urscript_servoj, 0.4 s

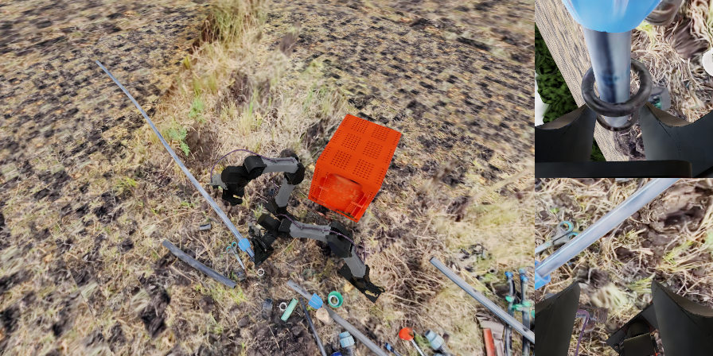R joints -22 75 99 -80 10 14, 230 -390 304, 44 -38 -81, -64 -77 1, 68. L joints -68 123 97 -27 -50 47, 319 -129 134, 86 -7 -51, -51 10 -86, 39. Camera 557 176 1324, -42 -42 -81, -71 70 0
servoj([-0.3927, 1.3118, 1.7228, -1.3914, 0.1807, 0.2376]) # right
rq_move(56) # right
servoj([-1.1894, 2.1479, 1.6878, -0.4679, -0.8786, 0.8251]) # left
rq_move(142) # left

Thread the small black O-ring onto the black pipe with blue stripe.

rq_move(55) # right
servoj([-1.2021, 2.1470, 1.6981, -0.4913, -0.8982, 0.8050]) # left
rq_move(255) # left
